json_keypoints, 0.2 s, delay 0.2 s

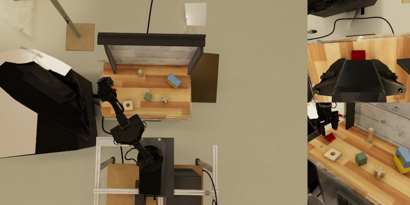R 284 182 41, 1 1 -100, 100 -8 0, 46. Camera 98 -7 1287, 11 0 -99, 2 -100 0
{"arm": {"points": [283.7, 180.0, 160.6, 251.4, 184.1, 40.4, 317.2, 179.0, 40.7]}}

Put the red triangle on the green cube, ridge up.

{"arm": {"points": [283.3, 179.6, 151.2, 251.1, 183.8, 31.0, 317.6, 178.8, 31.5]}}
